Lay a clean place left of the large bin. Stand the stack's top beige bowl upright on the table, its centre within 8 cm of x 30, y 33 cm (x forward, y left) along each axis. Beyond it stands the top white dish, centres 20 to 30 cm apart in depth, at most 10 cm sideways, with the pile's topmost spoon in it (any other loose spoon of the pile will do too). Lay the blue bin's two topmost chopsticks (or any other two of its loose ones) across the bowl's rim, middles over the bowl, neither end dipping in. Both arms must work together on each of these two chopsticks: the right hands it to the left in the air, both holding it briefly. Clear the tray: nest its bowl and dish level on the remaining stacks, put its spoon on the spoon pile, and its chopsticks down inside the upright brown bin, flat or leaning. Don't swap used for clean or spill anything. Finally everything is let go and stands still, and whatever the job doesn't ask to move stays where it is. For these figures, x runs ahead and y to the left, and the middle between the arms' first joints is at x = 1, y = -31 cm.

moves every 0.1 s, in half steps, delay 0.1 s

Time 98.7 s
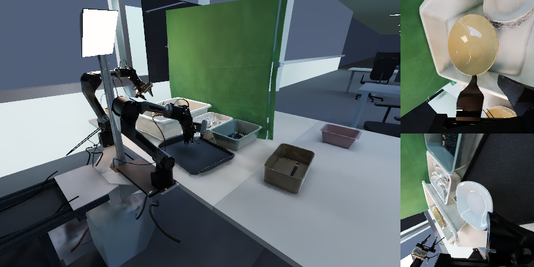C523 R483608491508574567487567427003 L406584604540583538439556444048

R465466567498498497498 L486500493492502506500
R466468568498498497498 L492516488490502507500
R465468569496498498498 L492520488490502507500
R463470571498498497498 L492518488492502506500
R463470573498496497498 L493518490492502506500
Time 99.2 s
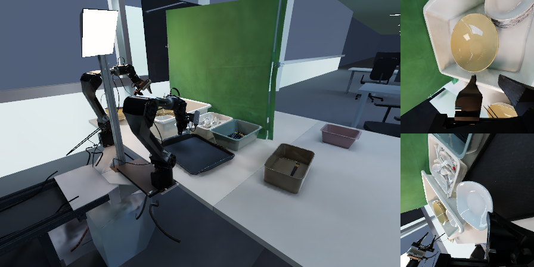C523 R474602503505577564490564424003 L405581604541583538439556444049

R461468574499496496498 L496516491493502504500
R458466574499494496498 L496514493495502503500
R457468572499494496498 L498510497
R456470571498494497498 L499506498
R454472572498494497498 L499504498
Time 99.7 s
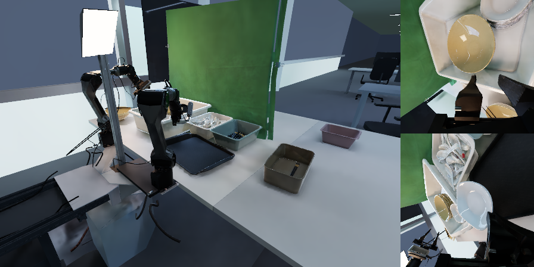C523 R465595517503578563494563422003 L404582603540585535437553443049

R454472572499494496498
R453478573499494496498
R453480573501494497498
R451488574501494497498
R448494573502492496498
